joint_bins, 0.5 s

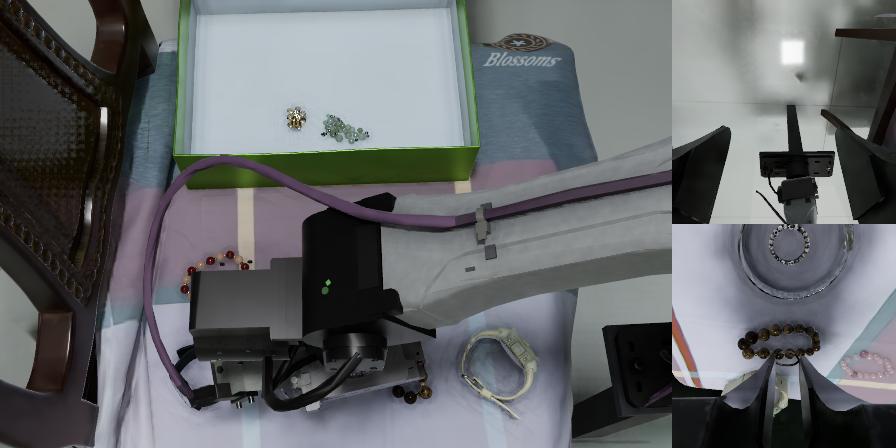R joints 88 109 75 -57 1 -11, 19 -96 36, 1 -2 -100, 99 17 1, 18. L joints 10 86 110 -87 6 9, 277 440 300, 45 -2 -89, 0 -100 2, 87. Camera -115 -40 698, 36 -2 -93, -5 -100 0

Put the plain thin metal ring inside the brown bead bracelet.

128 128 128 127 128 128 35 128 128 128 128 128 128 255
